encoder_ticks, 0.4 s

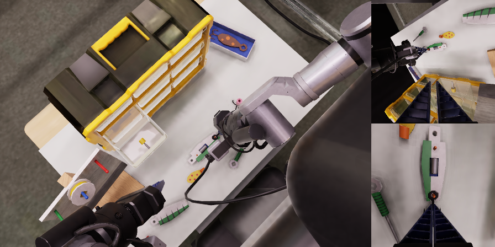R joints -35 -39 86 -94 -16 49 -94, 222 -112 23, 19 21 -96, 98 4 20, 4. L joints -11 66 -36 -121 84 49 -103, 227 117 233, -3 -62 -78, 33 73 -59, 12. Camera 178 82 1016, 14 -14 -98, -71 -71 0
1646,1608,3027,976,1863,2611,983,4,1923,2794,1635,673,2999,2608,881,12

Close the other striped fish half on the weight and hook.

1646,1608,3027,976,1863,2611,983,15,1919,2799,1583,694,2932,2604,1149,60
